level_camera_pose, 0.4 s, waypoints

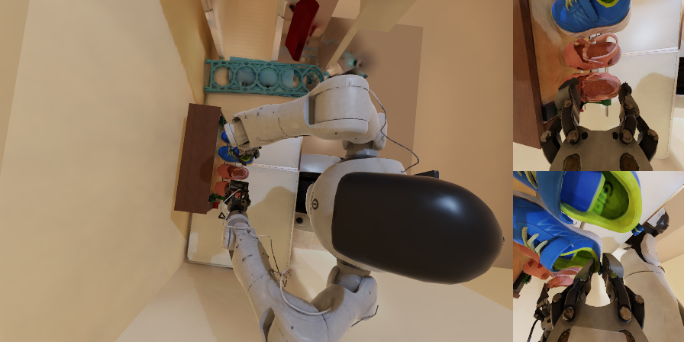R -21 875 111, 9 98 -17, 93 -2 37, 12. L -84 871 -48, -10 79 61, 97 21 -12, 68. Camera 1189, 0 100 4, 100 0 0
R495719278509598483593498537012 L479718238490579561597521488068

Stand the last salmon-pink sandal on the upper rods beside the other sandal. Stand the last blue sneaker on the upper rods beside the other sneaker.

R495721278509598484593498537000 L479720238490579561597521487038
